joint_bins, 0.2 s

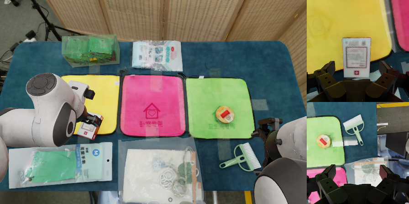R joints 1 -42 0 -153 0 113 46, 336 -246 310, 3 1 -100, -100 0 -3, 85. L joints 14 4 -8 -150 1 153 -29, 433 292 83, 0 0 -100, -19 -98 0, 85. Camera 252 13 824, 36 3 -93, 9 -100 0

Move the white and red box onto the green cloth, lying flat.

128 128 128 128 128 128 128 255 128 133 128 129 130 132 127 255
